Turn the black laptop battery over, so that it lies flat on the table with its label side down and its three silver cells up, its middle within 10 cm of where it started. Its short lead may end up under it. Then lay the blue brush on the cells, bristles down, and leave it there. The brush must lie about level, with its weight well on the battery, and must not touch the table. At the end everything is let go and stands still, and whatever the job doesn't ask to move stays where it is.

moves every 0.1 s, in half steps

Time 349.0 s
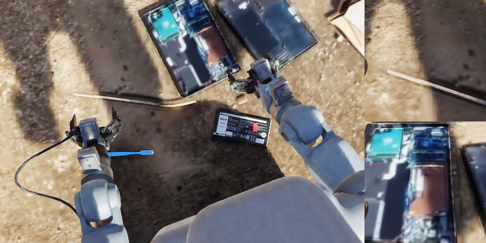C581 R541809342463560571588496548101e621749216 L439803307483556581598498522101e472753158

R502506494499496497500
R502510488496494494500
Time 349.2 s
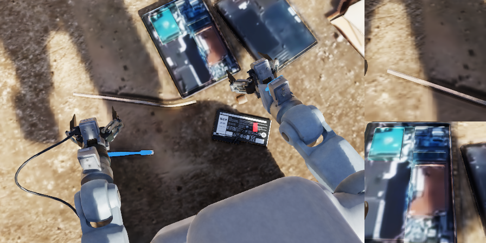C581 R541809342463561570587496549101e622748217 L439803307483556581598498522101e472753158

R507524473491488489500
R506528462490480486500
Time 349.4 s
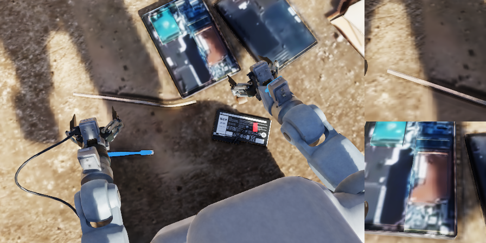C581 R542812339462565566584494554101e625747219 L439803307483556581598498522101e472753158

R511538453485476482500e561466545
R511544447483472480500e563462558
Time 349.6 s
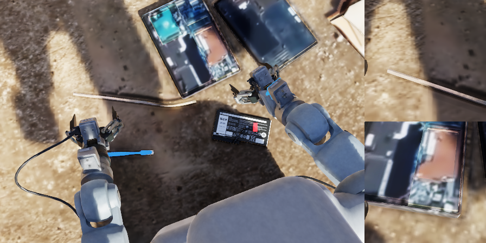C581 R543816333461571558578492562101e631743223 L439803307483556581598498522101e472753158

R510542449484470478500
R511544447481472479500
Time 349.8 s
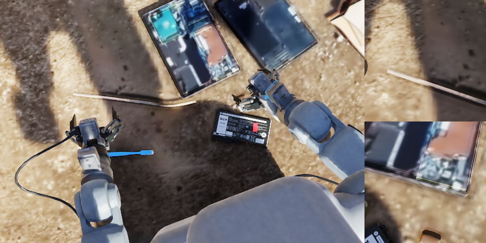C581 R544820329461576552572491568101e635741228 L439803307483556581598498522101e472753158

R513546447482472477500
R513548447484472478500e548454598
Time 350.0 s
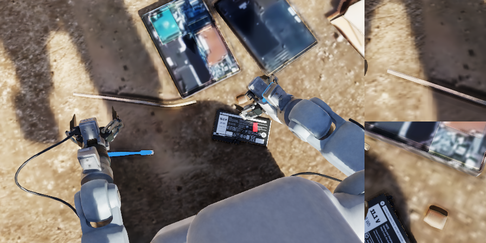C581 R545825322463584540562491578101e640737236 L439803307483556581598498522101e472753158

R511546447483472480500e555430642
R519548449485470476500
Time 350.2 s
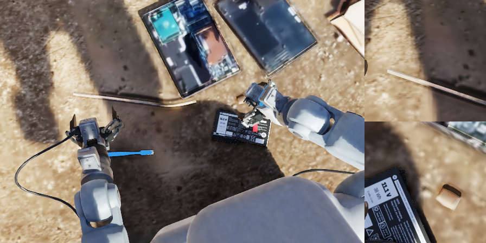C581 R546829318465587533556491582101e644732247 L439803307483556581598498522101e472753158

R517548447483470475500
R517548447482470477500e492440647
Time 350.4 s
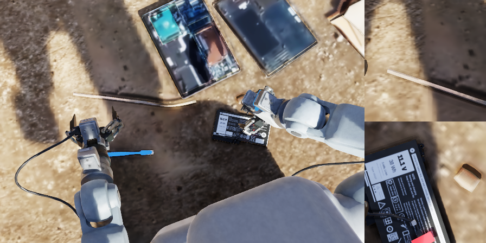C581 R547835310470593521544494590101e646724266 L439803307483556581598498522101e472753158

R518550457486472479500
R514550464489476482500
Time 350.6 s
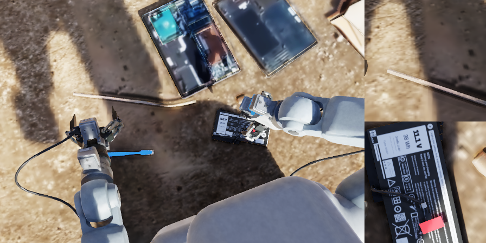C581 R549840306475596514535496594101e643720277 L439803307483556581598498522101e472753158

R512540476492484487500
R507534483494488492500
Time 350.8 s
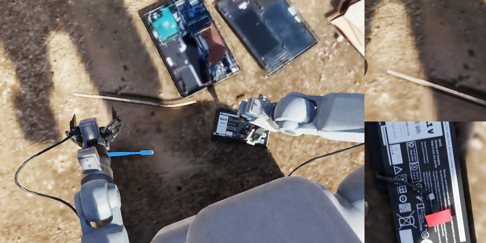C581 R550843304478597510530497595101e640720283 L439803307483556581598498522101e472753158

R504532487494492492500
R504528489496494492500e477502532
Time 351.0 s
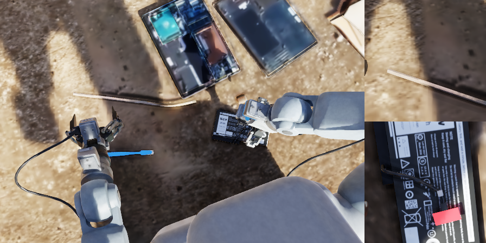C581 R550846302480598507527498596101e638720285 L439803307483556581598498522101e472753158

R504522495497494495500
R504520493497494497500
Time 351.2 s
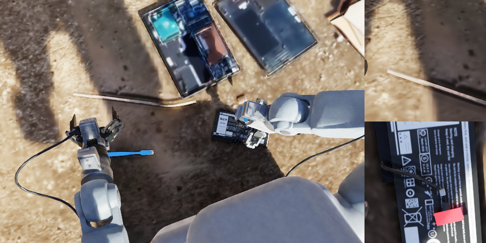C581 R550848301481598506525499597101e637720287 L439803307483556581598498522101e472753158

R503514497
R503512499e486494523
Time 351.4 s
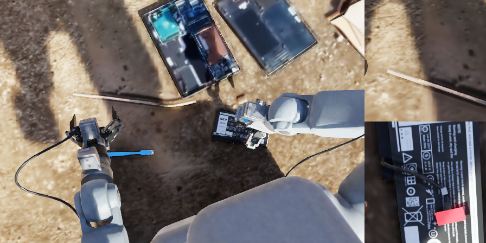C581 R550850301482598505525499597101e636721288 L439803307483556581598498522101e472753158

R499512497499498497500e482492530
R500514500
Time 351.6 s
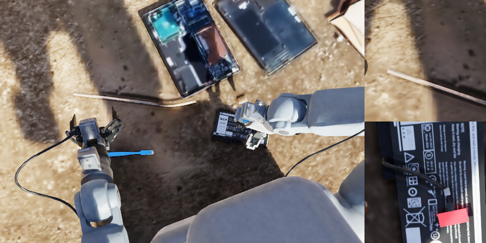C581 R550851300482598505524500597101e634720291 L439803307483556581598498522101e472753158

R501514498499498497500
R503510499
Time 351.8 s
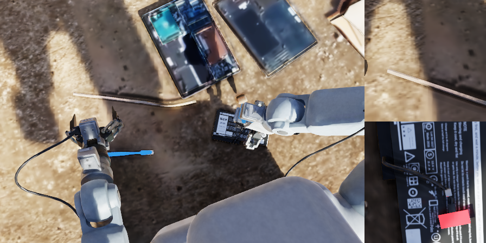C581 R550852300483598504523500597101e633720292 L439803307483556581598498522101e472753158

R500504500e494496513
Re494494511
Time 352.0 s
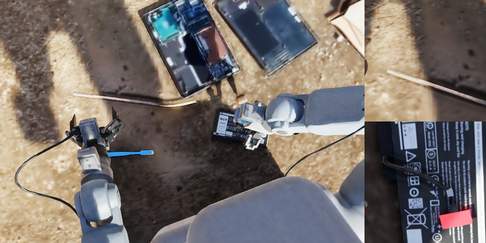C581 R550852300483599504523500597101e633720292 L439803307483556581598498522101e472753158

hold
hold
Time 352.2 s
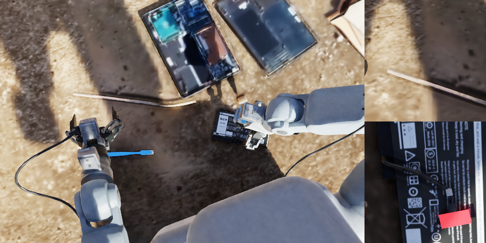C581 R550852300483599504523500597101e632720293 L439803307483556581598498522101e472753158

hold
R501508503
R503514503500498500500
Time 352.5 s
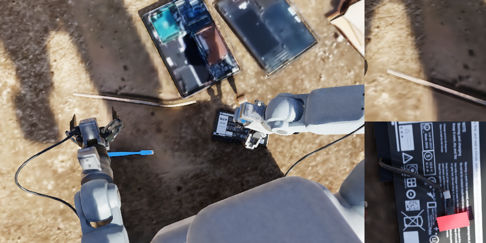C581 R550853301483598504523500597101e632720293 L439803307483556581598498522101e472753158

R506526502500496500500 Le470494495
R506534502500496500500e478502522 Le460492493
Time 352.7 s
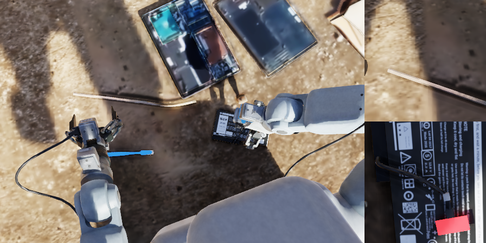C581 R550856300482598504522500598101e631721294 L438803307482556581597498522101e470753157

R508536502e475502526
R509534505501496498500
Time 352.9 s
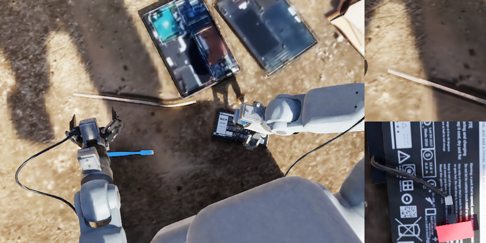C581 R551859301483598504521500598101e628721296 L439803307483556581598499522101e468752157

R507528504
R504522501 Le464492495
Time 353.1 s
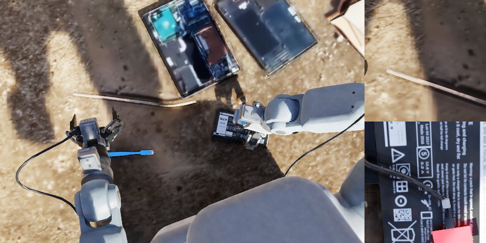C581 R551862301483598504520500598101e627722296 L439803307483556581598498522101e468752157

R504516499 Le459490495
R504512495e486496517
